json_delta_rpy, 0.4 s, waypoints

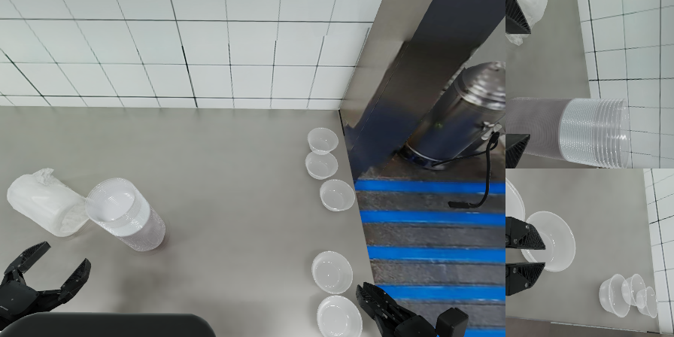R 251 -367 86, 70 48 -53, 43 -87 -22, 17. L 269 333 170, 94 -24 -25, -25 -97 -2, 108. Camera 138 -100 793, 52 5 -85, 9 -100 0

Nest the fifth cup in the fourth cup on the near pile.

{"right": {"position": {"x": 17.9, "y": -2.5, "z": -1.2}, "rotation": {"roll": 0.5, "pitch": -0.4, "yaw": 0.0}}}
